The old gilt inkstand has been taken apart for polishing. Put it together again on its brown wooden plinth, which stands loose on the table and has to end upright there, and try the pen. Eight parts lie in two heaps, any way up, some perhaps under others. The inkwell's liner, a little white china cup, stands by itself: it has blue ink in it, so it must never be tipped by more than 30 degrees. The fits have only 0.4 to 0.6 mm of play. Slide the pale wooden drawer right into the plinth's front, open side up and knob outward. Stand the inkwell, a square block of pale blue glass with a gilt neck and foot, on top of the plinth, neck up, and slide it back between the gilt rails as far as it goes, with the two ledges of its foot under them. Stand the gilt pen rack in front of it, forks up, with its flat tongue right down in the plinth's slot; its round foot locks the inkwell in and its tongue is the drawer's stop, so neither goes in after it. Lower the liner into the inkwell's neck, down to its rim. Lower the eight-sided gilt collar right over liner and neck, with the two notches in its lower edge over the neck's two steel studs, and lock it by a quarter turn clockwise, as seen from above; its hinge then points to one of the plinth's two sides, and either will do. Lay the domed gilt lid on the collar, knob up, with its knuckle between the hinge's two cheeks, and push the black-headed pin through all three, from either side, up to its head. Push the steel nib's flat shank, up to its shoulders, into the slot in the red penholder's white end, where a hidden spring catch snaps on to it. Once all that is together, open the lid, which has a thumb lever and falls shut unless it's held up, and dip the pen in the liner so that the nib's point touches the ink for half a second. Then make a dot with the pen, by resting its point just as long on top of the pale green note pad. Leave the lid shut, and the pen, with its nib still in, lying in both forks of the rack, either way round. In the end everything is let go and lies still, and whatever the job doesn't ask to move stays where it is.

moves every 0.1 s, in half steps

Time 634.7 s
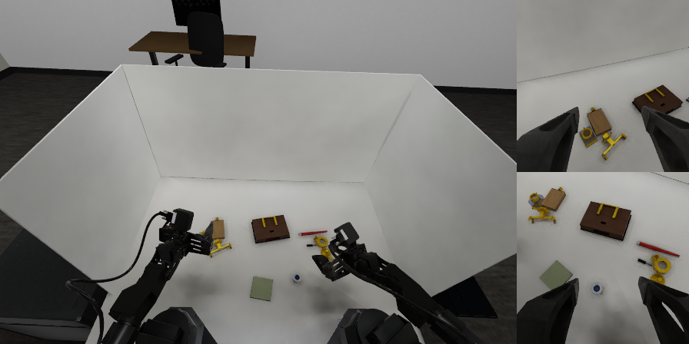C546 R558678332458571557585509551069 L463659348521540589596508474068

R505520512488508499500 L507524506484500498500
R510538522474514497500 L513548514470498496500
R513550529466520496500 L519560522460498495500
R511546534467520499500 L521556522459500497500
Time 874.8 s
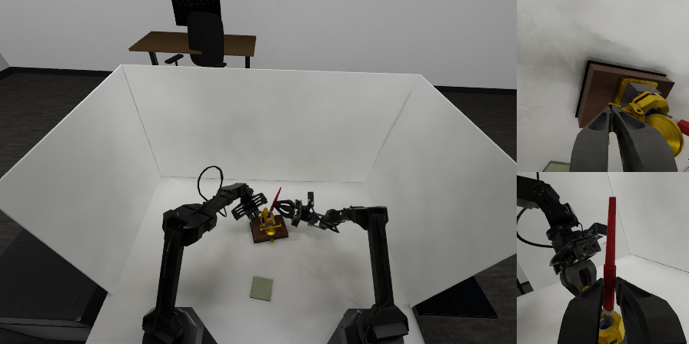C546 R525701396406482528521532592013 L507718388526596504587474543000

R494512492
R497508495
R497506495
R495504495
R495504495
R495504495
R497504495
R497506495
R497504495
R497504497
R497504497
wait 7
R503490503
R507478506
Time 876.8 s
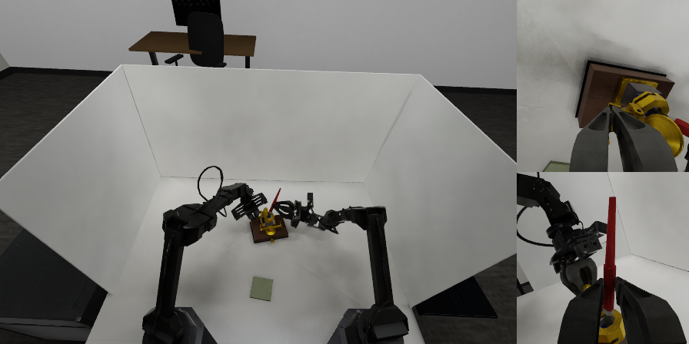C546 R525702396406481528521532592013 L507718388526596504587475543000

R510468509
R511458512
R527454516
R538452521
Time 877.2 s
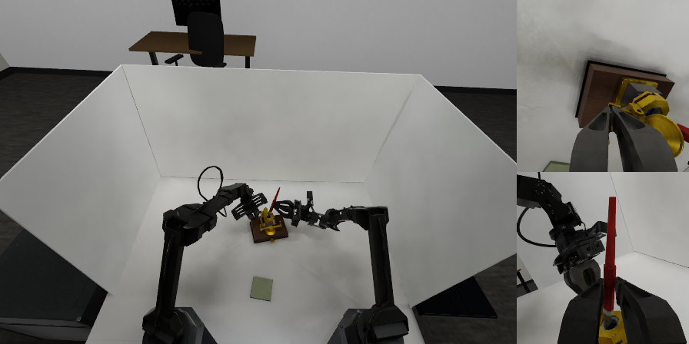C546 R525700395405484526519534592013 L507718388526596504587475543000

R542456522505504504490
R542460522505504504490
R536460519505502504490
R534464518506504502490
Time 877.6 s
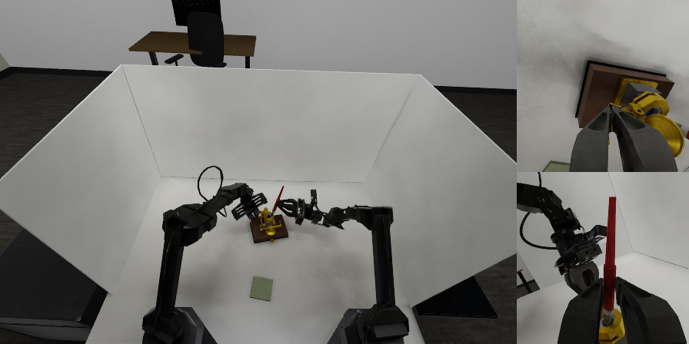C546 R528699396405484526519535592013 L507718388526596504587474543000

R536464519508504502490
R540464522507504504490
R540464522505506504490
R532464519505504504490
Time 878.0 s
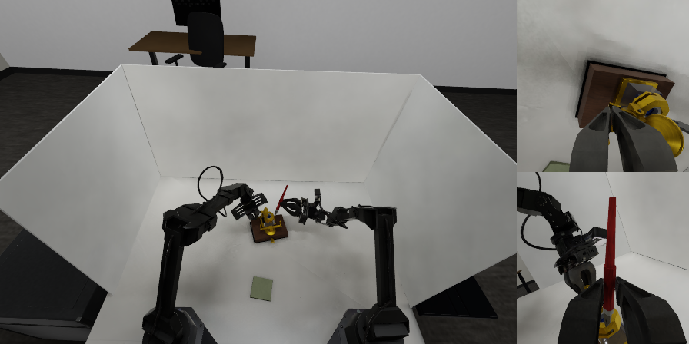C546 R532699397405484526519535592013 L507718388526596504587475543000

R522464517507504504490
R518464516508504502490
R515464515508504502490
R515466515508504502490
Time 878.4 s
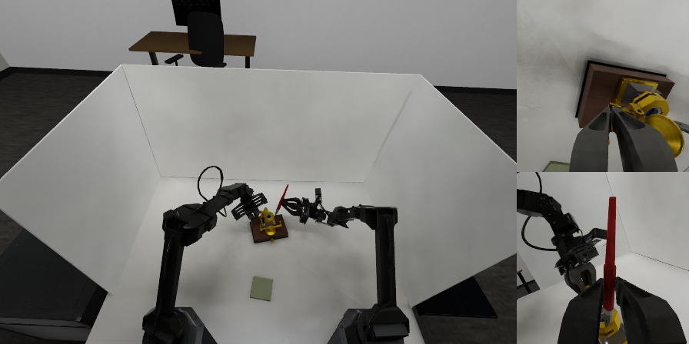C546 R533698397405484526519535592013 L507718388526596504587475543000

R515468515508504502490
R515468515508504502490
R513476514506502502490
R510482509
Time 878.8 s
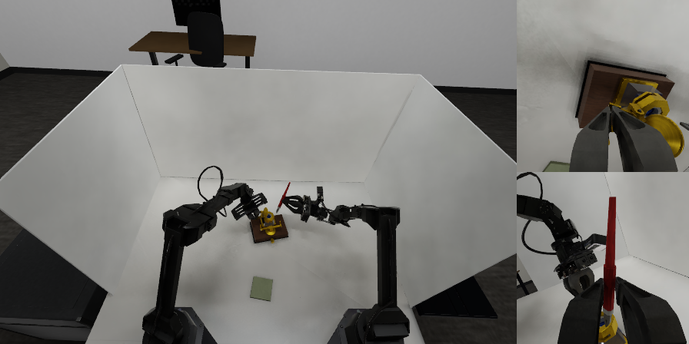C546 R534695398405483527520533592013 L507718388526596504587475543000

R505488505
R501494502
hold
hold
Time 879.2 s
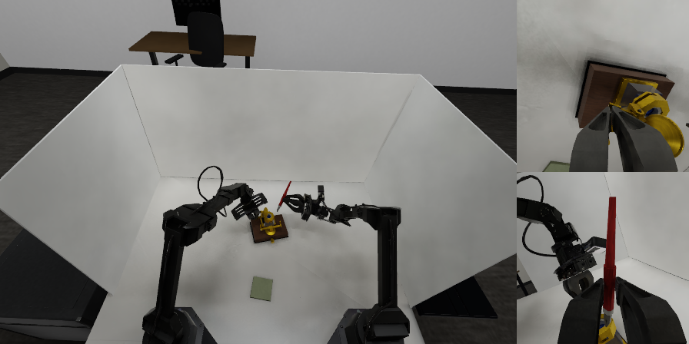C546 R535694399405482527520532593013 L507718388526596504587475543000

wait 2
R489506472497498495490 L499492498
R478514444495496488490 L499482498
R471520425494494484490 L499476498499502502500
R472518438495494488490 L500476500
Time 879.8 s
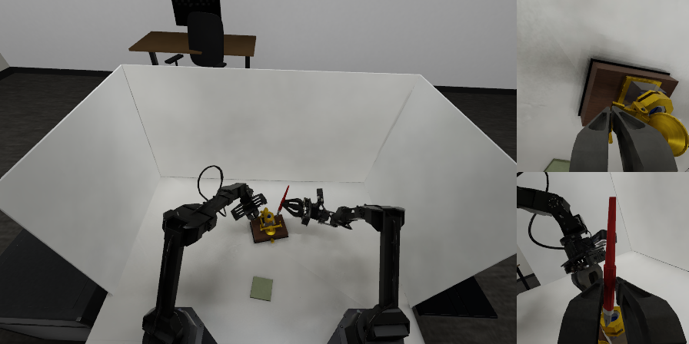C546 R533695391404488526520532592013 L506718387525597502587477543000

R469520435496492486490 L503468505
R471524427496492484490 L506460508
R466526415497490482490 L509452511507500498500
R474520437497492489490 L509458511507500496500
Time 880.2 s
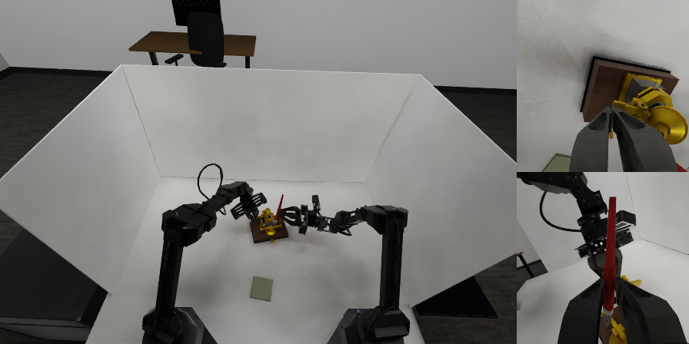C546 R528697381402496522519531593013 L506716387524597501588478543000

R473522434496490486490 L512458510505500495500
R473526426498488485490 L514456510
R468528414499486483490 L518452509505500497500
R475524433499488487490 L516458509507500498500
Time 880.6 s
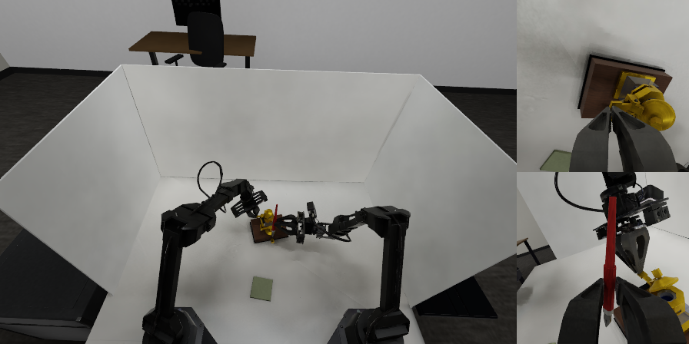C546 R524699370401503516516529594013 L506714388524597501587477543000

R475524433499486487490 L517454507507502498500
R476526424502484486490 L514448508505500497500
R469528410502482484490 L514440508505500497500
R476522431501486488490 L511450505505500497500
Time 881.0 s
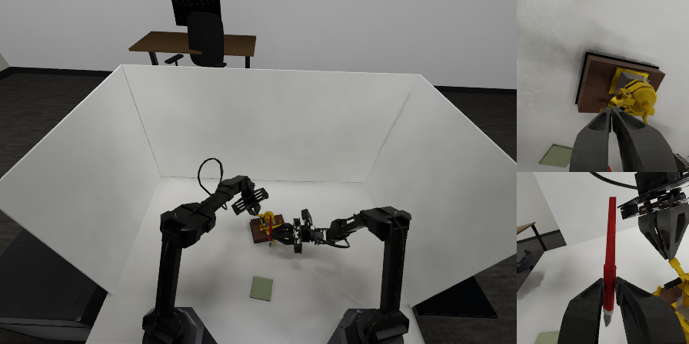C546 R520701359401510508510525596013 L507710388524597501587478543000

R478526431501484488490 L495456495509506496500
R476528423504482487490 L480462484514510496500
R470530408504478485490 L470464475514512496500
R479524428501482488490 L476470483509508496500
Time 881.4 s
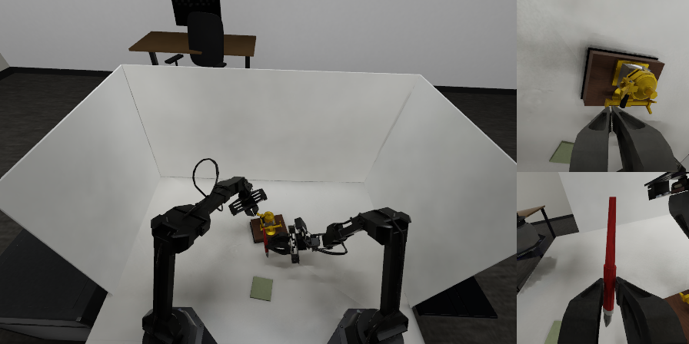C546 R515703349401516499502520598013 L505706384525597504590475536000

R480524430503482488490 L459478476512510495500
R481526426507480490490 L446488464514514496500
R476528414508474488490 L435488459518516495500
R483524429503480490490 L452490472514510496500
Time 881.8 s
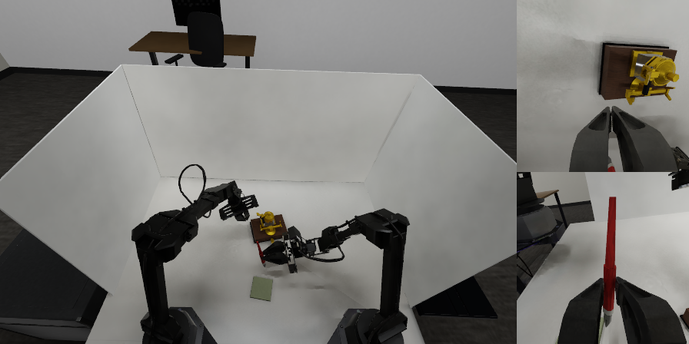C546 R511705338403522489492515599013 L496706378528596508592471525000

R484526433505480491490 L452492470511510497500
R485526429507478490490 L447494460514514496500
R483526422509476490490 L442496456516516496500
R487524436507480491490 L452494470511510497500
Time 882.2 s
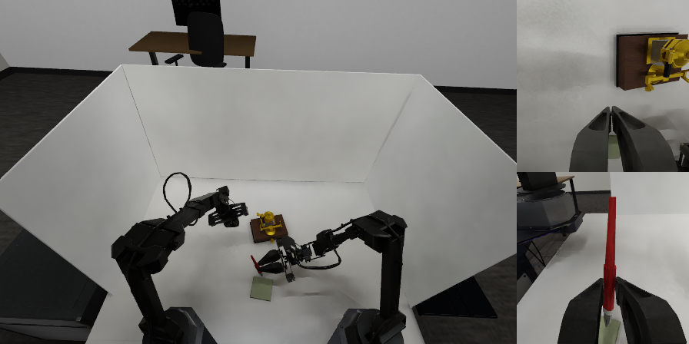C546 R508707329406527479481508598013 L487706371530595512594469513000

R494530455502488494490 L461496475509508496500
R499534468497492495490 L466498474507508496500
R501536473495494495490 L467496478507506498500
R501538473495496495490 L470496481507504498500
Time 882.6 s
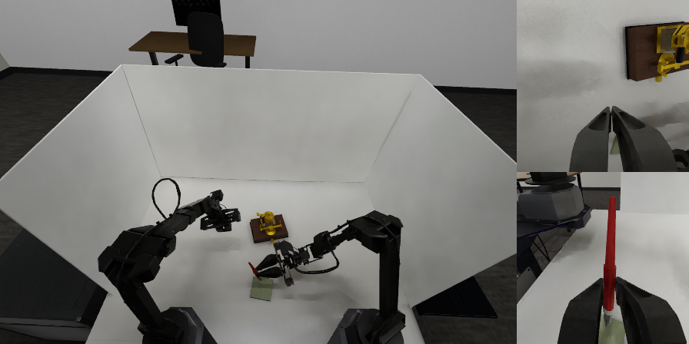C546 R507709326407528476477505597013 L481707367531594514594468506000

R503536476495496495490 L476498483507504498500
R503534476495496495490 L481498486505504497500
R504532478495496495490 L482498489
R502530478495496495490 L484498491502502499500
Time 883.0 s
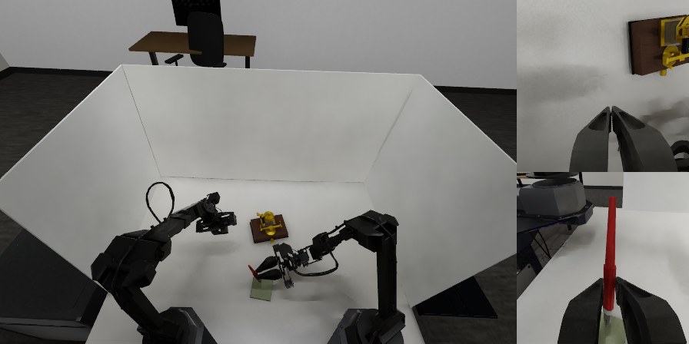C546 R507711325407529475476505597013 L478707364533593515594467502000

R502532480495496495490 L484498491504502499500
R502530480495496495490 L484498491
R501528482493498496490 L487496494504500499500
R502524484495498496490 L492496498
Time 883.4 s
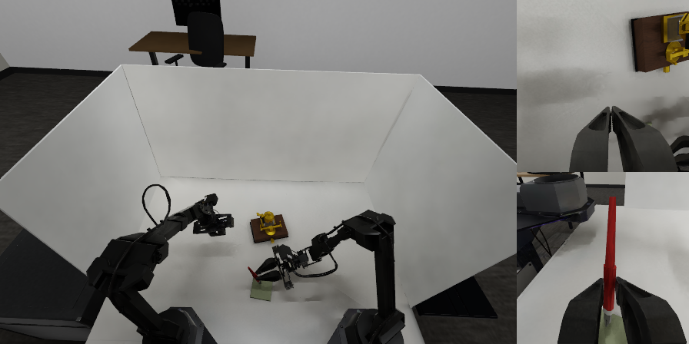C546 R507713324408529475475505597013 L476707363533593516594467500000

R502522484495498496490 L496496499
R502520484495498496490
R502518486495498496490
R502514486
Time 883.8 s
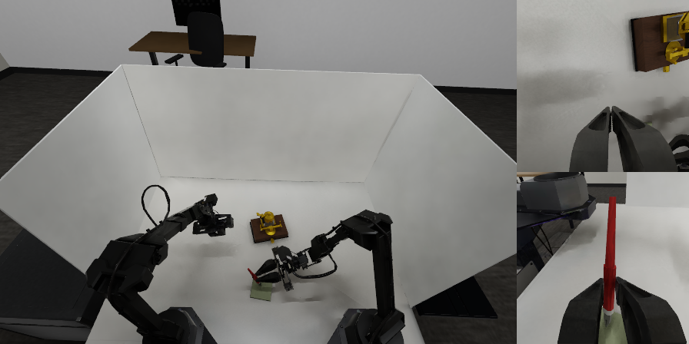C546 R507715323408530474475507597013 L476707363533593517594467500000

R503508490
R502506494
R503504497
R503502497
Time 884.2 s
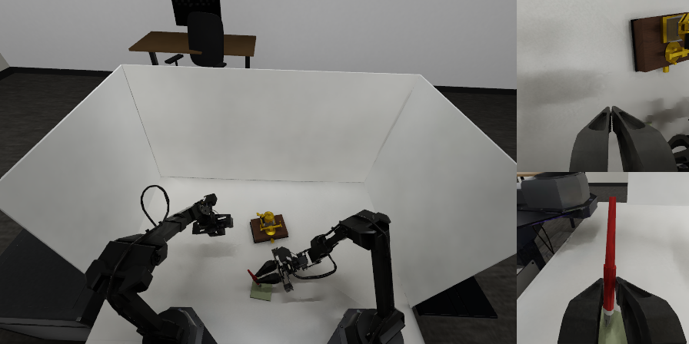C546 R507715323408530473474507596013 L476706363533593517594466500000

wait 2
R500508500
R500514500
R501518498
R499516502
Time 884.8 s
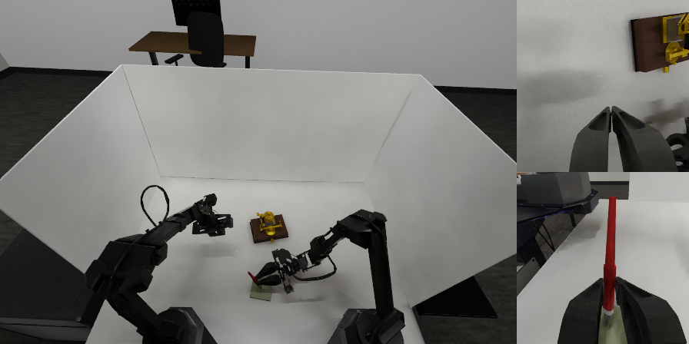C546 R507718322409530473474508596013 L476706363533593517594466500000

R499514504
R497514503
R496510505
R498506508
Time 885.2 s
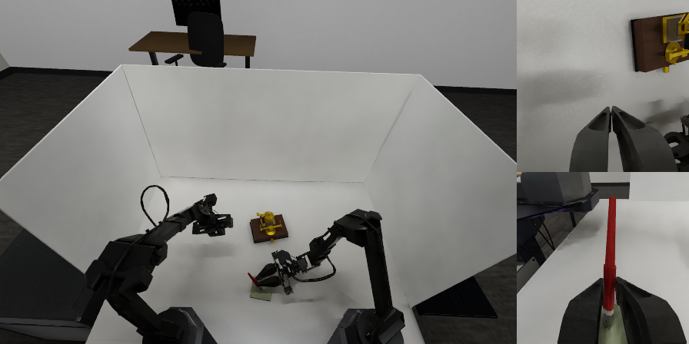C546 R507720322408529473474508596013 L476706363533593517594466500000

R500506506
R500504508
R498504506
R498506506
R500504506
R501504504
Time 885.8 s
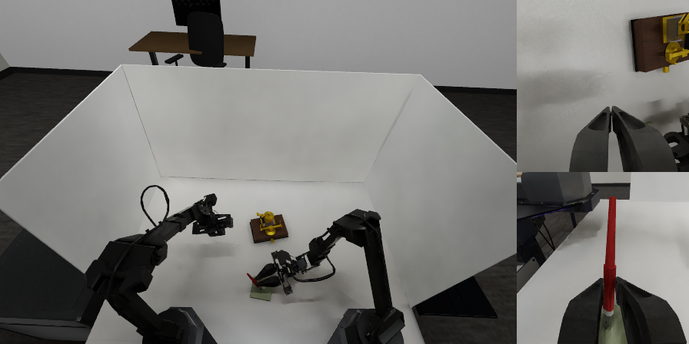C546 R506720321408529472473508596013 L476706363533593517594466500000

R501504504
R501504504
R501504504
R501504504
R500504506
R503504505
R503504505
R503504505
R503504505
R503504505
R503504505
R502502507
R503502505
R503504505
R502502507
R503504505
R502502507
R503504505
R503504505
R503506505
R503506505
R503506505
R503506505
R503506505
R503506505
R503506505
R503506505
R503506505
R503506505
R503506505
R503506505
R503506505
R503506505
R503506505
R503506505
R503506505
R502506507
R503506505
R502506507
R503506505
R503506505
R503506505
R503482505
R503460505
R509454526504502487490
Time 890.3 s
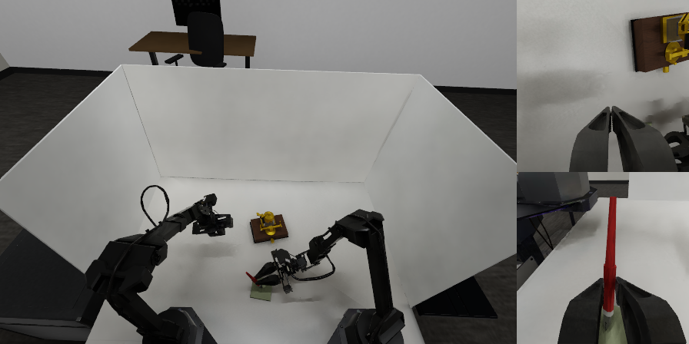C546 R507718323409532473474508596013 L476706363533593517594466500000

R515454542507500477490
R519468557513500468490
R521476566516498465490
R521480572517498463490
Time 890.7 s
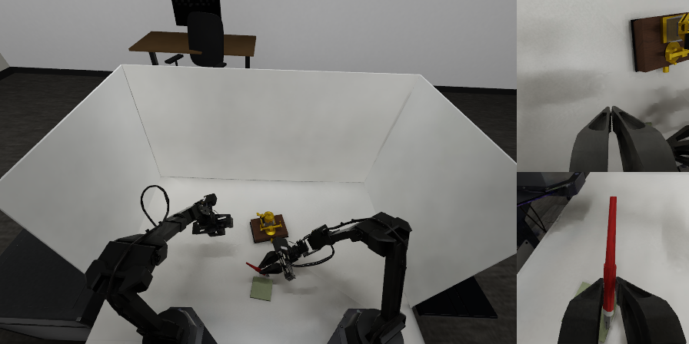C546 R511715332418552475476509597013 L476706363533593517594466500000

R521480572517498463490
R520480574519496464490
R519480574519496464490
R520480576519496462490
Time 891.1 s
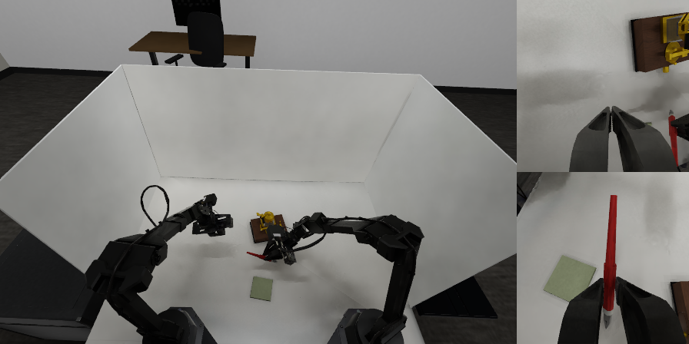C546 R515716344434572479478508597013 L476706363533593517594466500000

R518478576519496462490
R519476574519494462490
R515476571517494461490
R515478571517494461490
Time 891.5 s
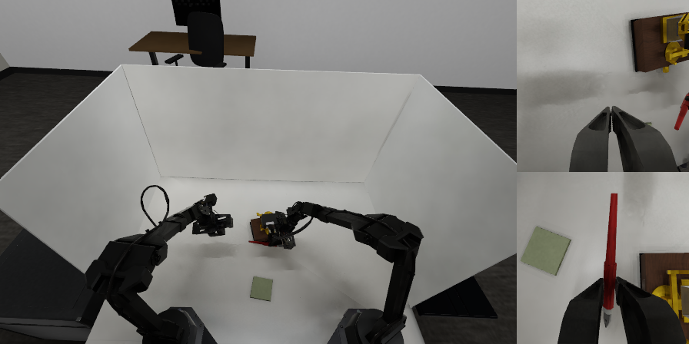C546 R520714358455588486479505598013 L476706363533593517594466500000

R518484569515494461490
R516484569516494459490
R516484569515496461490
R506484545511496474490
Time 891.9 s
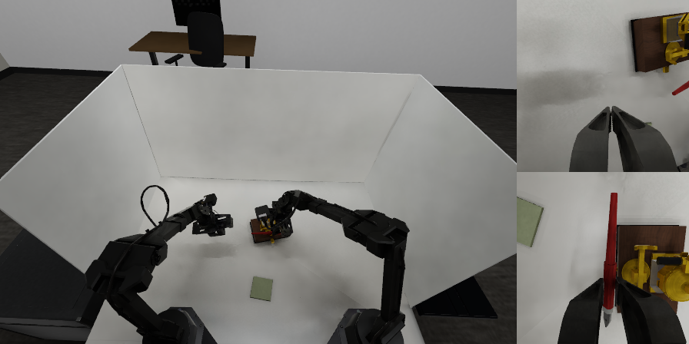C546 R524714369478597492478503598013 L476706363533593517594466500000

R507484540510498478490
R506482539508498477490
R504482538508498479490
R501482532509500484490
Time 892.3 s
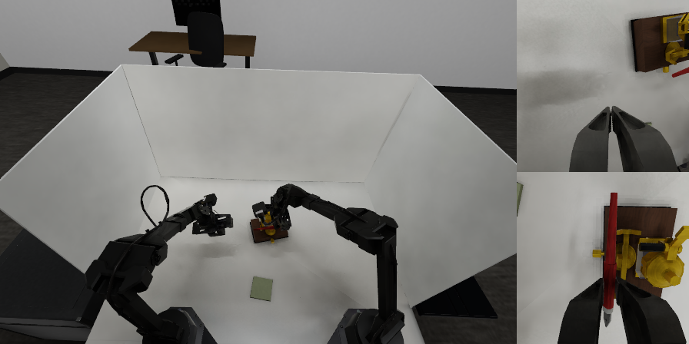C546 R527714375491599495478503597013 L476706363533593517594466500000

R498490522507500490490
R495494517506500493490
R493498510505500495490
R491498510505500495490
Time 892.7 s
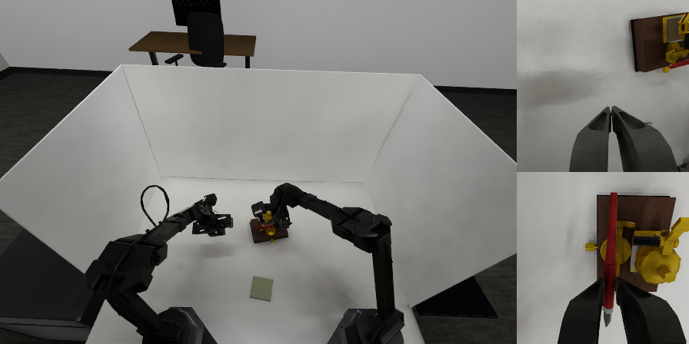C546 R528716378497600497478502598013 L476706363533593517594466500000

R490498512505498497490
R490498512505500497490
R491492508
R490490506
